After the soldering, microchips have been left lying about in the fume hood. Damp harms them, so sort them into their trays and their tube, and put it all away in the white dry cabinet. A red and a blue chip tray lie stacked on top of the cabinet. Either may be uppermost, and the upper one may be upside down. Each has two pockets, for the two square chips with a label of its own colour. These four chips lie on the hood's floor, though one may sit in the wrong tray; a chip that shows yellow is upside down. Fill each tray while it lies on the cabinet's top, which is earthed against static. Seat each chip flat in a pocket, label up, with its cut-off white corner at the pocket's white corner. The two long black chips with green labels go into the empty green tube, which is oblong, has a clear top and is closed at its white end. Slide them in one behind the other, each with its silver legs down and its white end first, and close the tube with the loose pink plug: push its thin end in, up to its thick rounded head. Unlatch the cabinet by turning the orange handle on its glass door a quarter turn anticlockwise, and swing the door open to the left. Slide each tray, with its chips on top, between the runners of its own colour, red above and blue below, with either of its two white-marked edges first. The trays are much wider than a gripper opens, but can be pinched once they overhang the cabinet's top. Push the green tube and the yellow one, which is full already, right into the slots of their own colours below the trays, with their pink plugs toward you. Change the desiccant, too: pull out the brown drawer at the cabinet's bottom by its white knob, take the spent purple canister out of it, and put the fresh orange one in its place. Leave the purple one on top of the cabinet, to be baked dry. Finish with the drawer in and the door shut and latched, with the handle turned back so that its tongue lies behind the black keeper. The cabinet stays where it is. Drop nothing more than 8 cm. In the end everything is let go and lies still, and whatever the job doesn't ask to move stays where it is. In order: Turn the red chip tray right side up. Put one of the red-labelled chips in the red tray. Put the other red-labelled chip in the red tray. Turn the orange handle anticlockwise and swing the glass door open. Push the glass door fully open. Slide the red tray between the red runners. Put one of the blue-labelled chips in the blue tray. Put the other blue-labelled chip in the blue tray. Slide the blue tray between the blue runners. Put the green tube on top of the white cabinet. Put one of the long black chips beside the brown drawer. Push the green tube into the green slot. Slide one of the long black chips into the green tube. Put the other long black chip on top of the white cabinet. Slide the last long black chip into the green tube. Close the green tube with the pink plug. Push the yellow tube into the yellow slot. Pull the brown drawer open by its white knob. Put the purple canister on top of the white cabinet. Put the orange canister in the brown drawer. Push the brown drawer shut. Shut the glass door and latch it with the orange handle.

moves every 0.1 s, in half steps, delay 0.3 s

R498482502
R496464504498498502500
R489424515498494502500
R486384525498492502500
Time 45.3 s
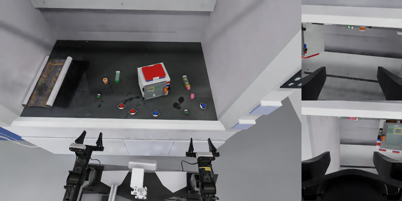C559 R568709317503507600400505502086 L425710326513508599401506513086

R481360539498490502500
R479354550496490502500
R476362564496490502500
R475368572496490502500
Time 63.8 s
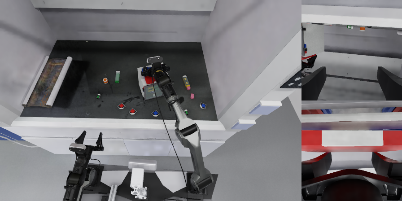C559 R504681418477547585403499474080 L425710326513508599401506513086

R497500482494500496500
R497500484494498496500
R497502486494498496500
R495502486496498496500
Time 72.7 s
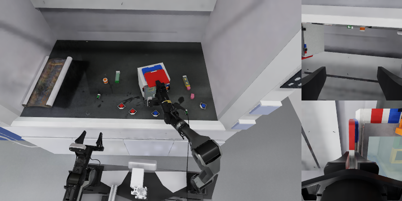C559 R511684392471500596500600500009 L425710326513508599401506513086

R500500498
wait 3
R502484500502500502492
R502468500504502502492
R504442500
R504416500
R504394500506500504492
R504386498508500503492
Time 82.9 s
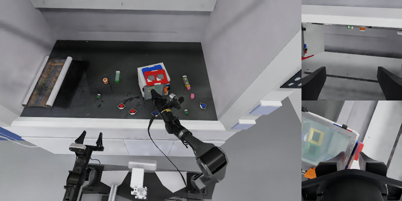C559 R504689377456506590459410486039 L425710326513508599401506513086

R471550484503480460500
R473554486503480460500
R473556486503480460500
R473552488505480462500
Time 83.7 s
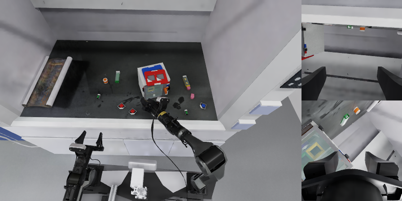C559 R493700370437520575432439460053 L425710326513508599401506513086

R483546487508482463500
R485548487506482464500
R485548487506482464500
R487550487506484464500
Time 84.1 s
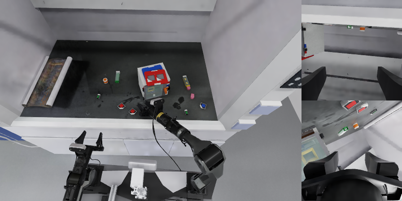C559 R489705367432529567428458445053 L425710326513508599401506513086

R489552487506486466500
R493550488504488468500
R498542494500494476500
R500536498499496480500
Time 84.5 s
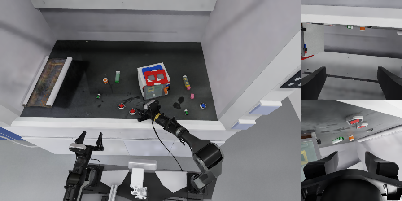C559 R486711363430538560430479431053 L425710326513508599401506513086

R502534502499500484500
R502532502497502486500
R504532504497502486500
R506530506495504488500
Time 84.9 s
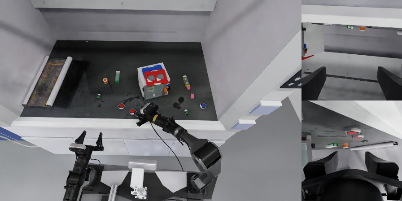C559 R483715361429544555436493424053 L425710326513508599401506513086

R506530506495504488500
R506530506495506488500
R509526507493508492500
R511522511492512497500
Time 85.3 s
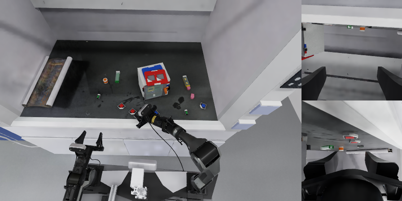C559 R482717359429547553440500420053 L425710326513508599401506513086

R513518513492514499500
R513516513492514499500
R515514515492514499500
R515514515490514501500
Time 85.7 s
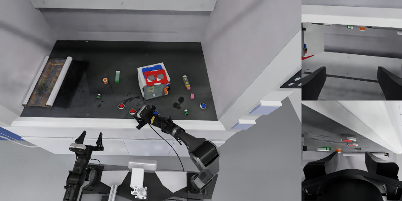C559 R481718358429549551442503418053 L425710326513508599401506513086

R513512513492512501500
R509508509494510500500
R506504506496506500500
R504500502
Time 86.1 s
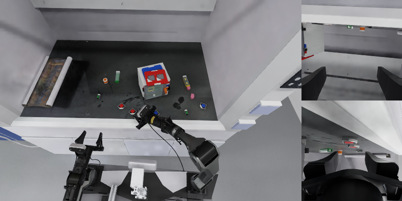C559 R482720359432551552440502420053 L425710326513508599401506513086

hold
hold
hold
R494500502
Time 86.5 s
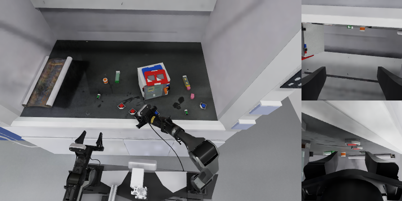C559 R483720360433552554437499422053 L425710326513508599401506513086

R488500507
R479506517
R469512522
R464516525
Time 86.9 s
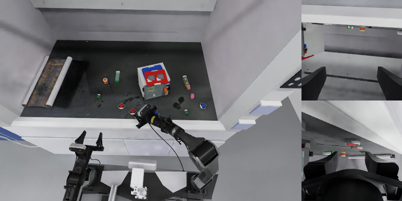C559 R483720361433551554437500422053 L425710326513508599401506513086

R463516523
R473510516
R479508511
R481506511
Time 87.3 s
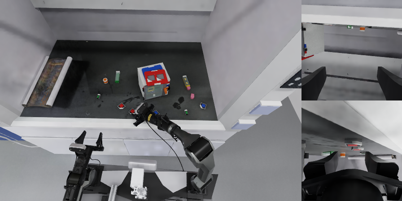C559 R478723365433552553438500422053 L425710326513508599401506513086

R483506509
R486502507
R488502505
R488504505
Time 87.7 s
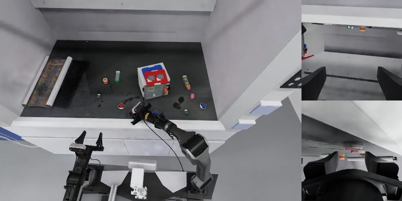C559 R474725367433552553438500422053 L425710326513508599401506513086

R490504503
R492504501
R492500501
R494496498
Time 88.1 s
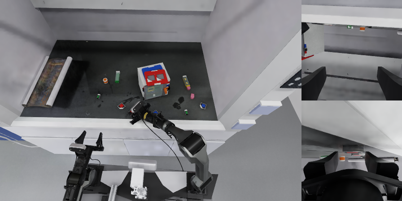C559 R473728368434553553437499422053 L425710326513508599401506513086

R494492498
R494490496
R494490496
R494490496
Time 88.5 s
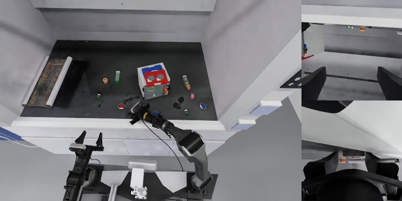C559 R473729369434553553437499422053 L425710326513508599401506513086

R494490496
R496490496
R498492498
R500492500
R500494500
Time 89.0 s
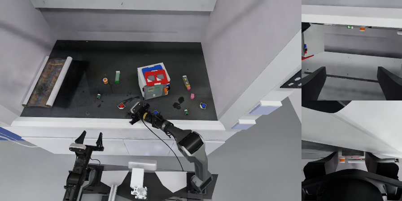C559 R472729369434553553437500422053 L425710326513508599401506513086

R500494500
R500494500
R500494500
R500494500
R500496500
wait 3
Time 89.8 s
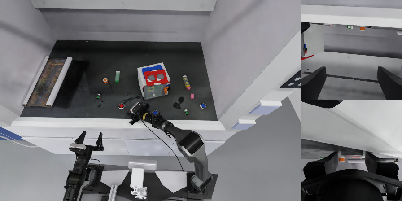C559 R472728369434552553437500422053 L425710326513508599401506513086

R500498500500498502460
R500500500500498502460
R500500500500500500462
R500500500500500500464
R502502500500500500464
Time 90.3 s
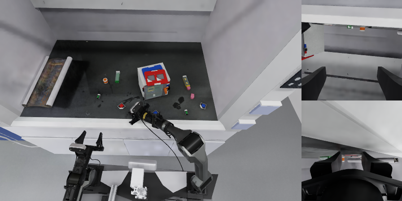C559 R472728369433552553438500422037 L425710326513508599401506513086

R502502500500500500464
hold
hold
hold
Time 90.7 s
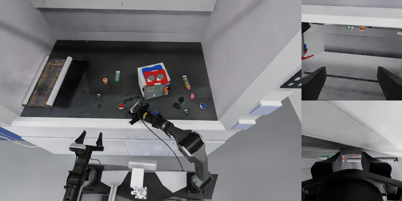C559 R472728369433552553438500422037 L425710326513508599401506513086

hold
R500494498
R500486496
R500456500504506502490
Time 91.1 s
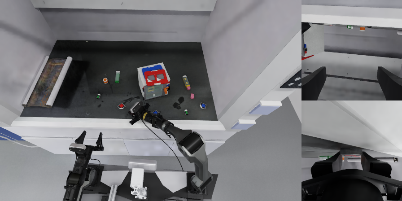C559 R472728369433552553438500422037 L425710326513508599401506513086

R498430504506512502490
R501396512510524503490
R501372518512534505490
R510358527511542509490
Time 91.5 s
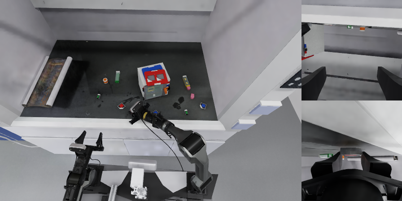C559 R472723369434550555436500423037 L425710326513508599401506513086

R520356535505548512490
R537362546499548514490
R547370549497546510490
R560380556496540506490
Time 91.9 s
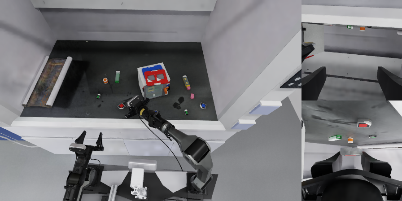C559 R472701373443543570422500437037 L425710326513508599401506513086

R570386561498536502490
R574414561500526494490
R572446559499520488490
R568466558499516484490
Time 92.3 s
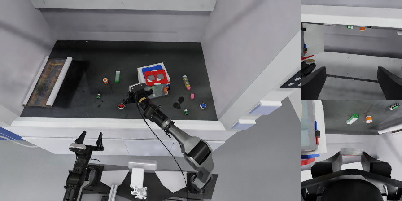C559 R480679381458541581410491458037 L425710326513508599401506513086

R545482543501510486490
R541494541501508486490
R539502541499504486490
R541504543499504486490
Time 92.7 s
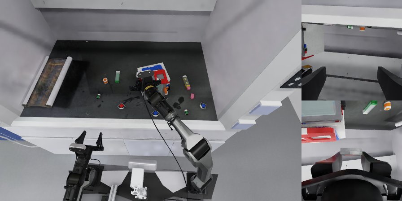C559 R491671390468544584406493468037 L425710326513508599401506513086

R537502540499504486490
R530500534501502488490
R522498527503502490490
R518498523503502492490
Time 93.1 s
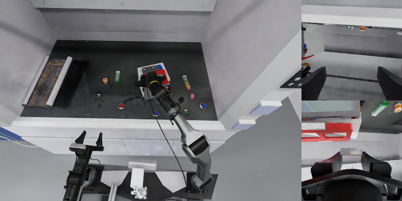C559 R497672395472549583405496470037 L425710326513508599401506513086

R513500521504502494490
R513500521502500494490
R513500521502500494490
R515500521504500494490
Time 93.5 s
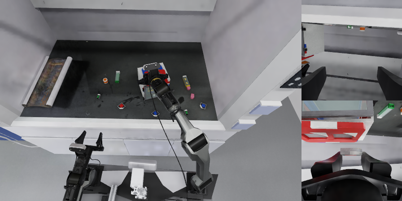C559 R500673398474551582404497471037 L425710326513508599401506513086

R513498519504500496490
R509496515506500496490
R505492514506502496490
R503492510506502496490
